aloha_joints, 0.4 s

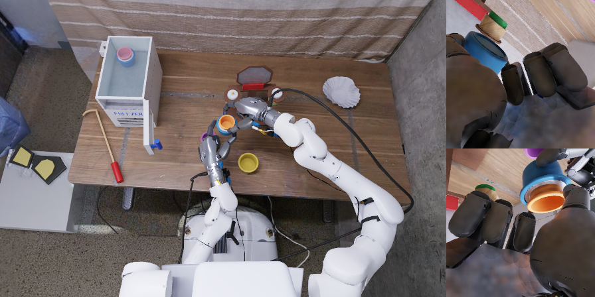R joints -11 -51 -50 -126 -8 -26 35, 541 24 266, -10 48 -87, -99 -17 2, 55, tips -55 -132 234, -56 -200 235, -22 -142 136, 2 -144 130, 17 -149 127. L joints 72 -2 29 -110 38 17 45, 540 33 213, 79 -55 -27, 57 82 -1, 59, tips -78 136 216, -80 209 217, -40 149 120, -16 154 117, 1 158 112. Camera 50 49 1221, 38 0 -93, 2 -100 1
[1.261, -0.036, 0.515, -1.915, 0.655, 0.291, 0.792, 0.62, -0.078, 0.136, 0.216, -0.080, 0.209, 0.217, -0.040, 0.149, 0.120, -0.016, 0.154, 0.117, 0.001, 0.158, 0.112, -0.187, -0.895, -0.880, -2.194, -0.133, -0.450, 0.611, 0.58, -0.055, -0.132, 0.234, -0.056, -0.200, 0.235, -0.022, -0.142, 0.136, 0.002, -0.144, 0.130, 0.017, -0.149, 0.127]

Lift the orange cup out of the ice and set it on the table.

[1.261, -0.036, 0.513, -1.915, 0.655, 0.293, 0.792, 0.46, -0.078, 0.136, 0.216, -0.080, 0.209, 0.217, -0.040, 0.149, 0.120, -0.016, 0.154, 0.117, 0.001, 0.158, 0.112, -0.125, -0.891, -0.839, -2.231, -0.101, -0.496, 0.667, 0.39, -0.054, -0.134, 0.234, -0.056, -0.200, 0.235, -0.022, -0.142, 0.136, 0.002, -0.144, 0.130, 0.017, -0.149, 0.127]
